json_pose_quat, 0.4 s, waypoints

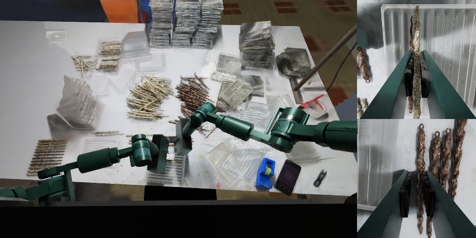R 344 16 23, -1 28 -96, 100 5 0, 16. L 257 56 41, -2 -28 -96, -99 11 -1, 9. Base. Camera 59 1 874, 46 0 -89, -1 -100 -1
{"right": {"position": [0.344, 0.016, 0.023], "rotation": [0.100, -0.683, -0.717, -0.098], "gripper": 0.016}, "left": {"position": [0.257, 0.056, 0.041], "rotation": [0.102, 0.659, -0.739, 0.098], "gripper": 0.009}, "base": [0.000, 0.000, 0.000]}

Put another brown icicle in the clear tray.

{"right": {"position": [0.347, 0.023, 0.021], "rotation": [0.102, -0.683, -0.716, -0.102], "gripper": 0.012}, "left": {"position": [0.258, 0.057, 0.034], "rotation": [0.101, 0.659, -0.739, 0.097], "gripper": 0.000}, "base": [0.000, 0.000, -0.003]}
